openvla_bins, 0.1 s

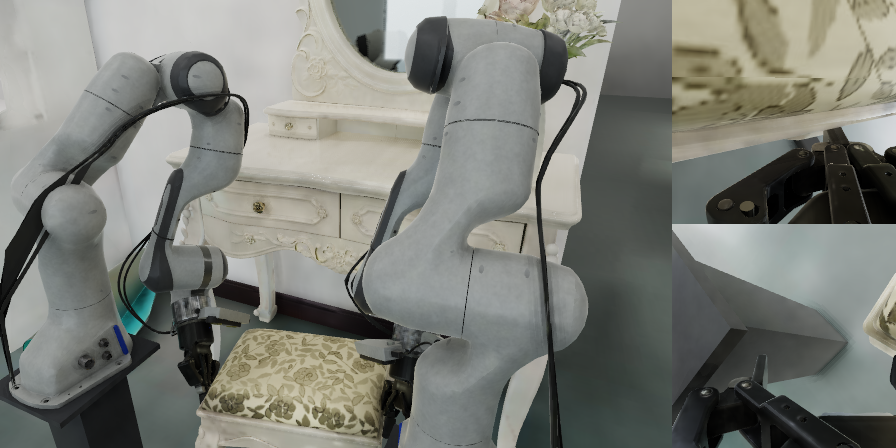R 112 403 858, -20 96 -22, -33 14 93, 88. L -277 372 1000, 26 89 -38, -31 -29 -90, 0. Camera 1098, 0 -91 -41

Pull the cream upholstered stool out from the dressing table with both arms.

134 127 129 129 130 127 255 123 126 130 130 128 129 1
